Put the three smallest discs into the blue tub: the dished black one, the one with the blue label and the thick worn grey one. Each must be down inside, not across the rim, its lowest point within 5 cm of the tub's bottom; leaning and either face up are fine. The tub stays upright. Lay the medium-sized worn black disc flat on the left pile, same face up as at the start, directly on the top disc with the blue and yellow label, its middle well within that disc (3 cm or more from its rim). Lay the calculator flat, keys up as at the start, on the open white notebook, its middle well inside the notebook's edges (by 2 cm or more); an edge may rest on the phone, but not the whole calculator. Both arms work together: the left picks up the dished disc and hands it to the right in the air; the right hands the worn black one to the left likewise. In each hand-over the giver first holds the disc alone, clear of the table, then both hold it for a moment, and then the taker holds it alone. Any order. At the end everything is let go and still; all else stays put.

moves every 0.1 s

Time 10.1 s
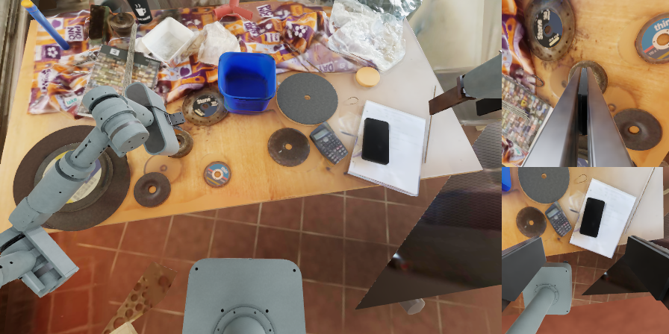C570 R602599317500597524600500500088e666569261 L452656332509593534531530410000e389626255 E500570

L546527495504529506500
L544526495504528506500
L545527495505528506500
L546526496505528506500e518503500
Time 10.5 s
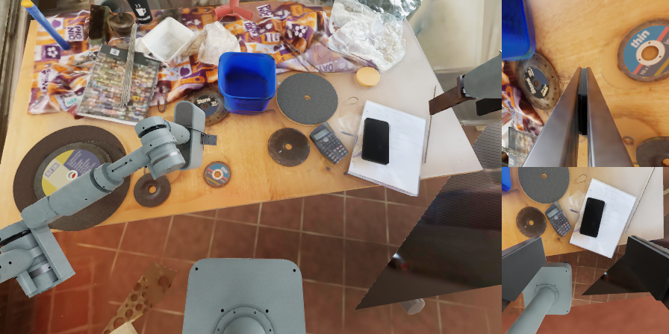C570 R602599317500597524600500500088e666569261 L471667330516592536487538408000e390625257 E500570

L545526496504528507500e525506497
L541526494503525505500
L534525493503522504500
L516522492502511503500e514510484
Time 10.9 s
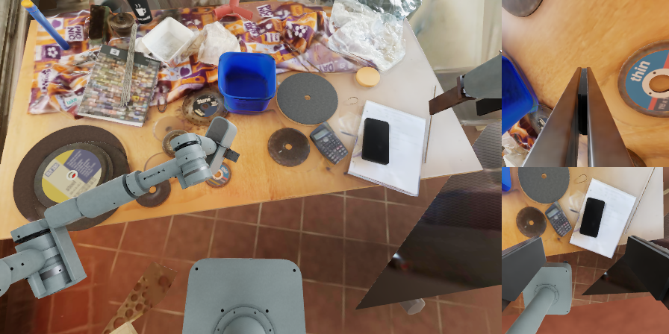C570 R602599317500597524600500500088e666569261 L486678328521591535455541421000e396626257 E500570

L500518492e513517472
L498514490
L498509494
L499505498e506506488
